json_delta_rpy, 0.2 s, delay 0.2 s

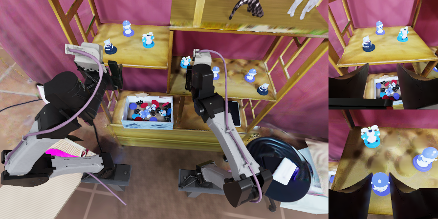R 338 -137 338, 96 5 -29, 6 -100 1, 32. L 209 147 505, 99 -8 8, -8 -100 -1, 58. Camera -196 -47 900, 54 3 -84, 8 -100 1

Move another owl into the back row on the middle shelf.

{"right": {"position": {"x": -0.4, "y": -0.2, "z": 11.9}, "grip": 0.16}}
